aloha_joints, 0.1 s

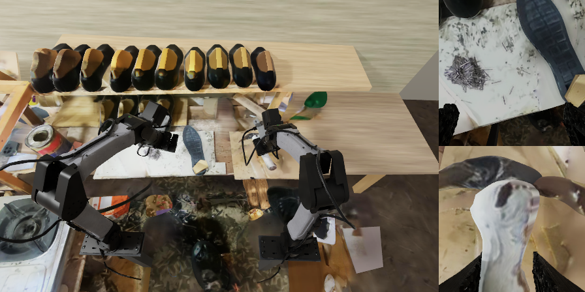R joints 12 98 65 -34 0 -9, 378 -234 80, 36 6 -93, 33 -94 6, 42. L joints -26 91 72 -47 -5 -15, 341 162 147, 39 -10 -92, -18 -98 3, 94. Camera -159 -49 917, 54 0 -84, 2 -100 2
[-0.448, 1.588, 1.249, -0.822, -0.083, -0.267, 0.99, 0.203, 1.718, 1.127, -0.601, 0.002, -0.155, 0.45]

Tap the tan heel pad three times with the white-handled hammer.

[-0.439, 1.547, 1.243, -0.867, -0.107, -0.246, 1.00, 0.193, 1.722, 1.132, -0.545, 0.072, -0.170, 0.00]
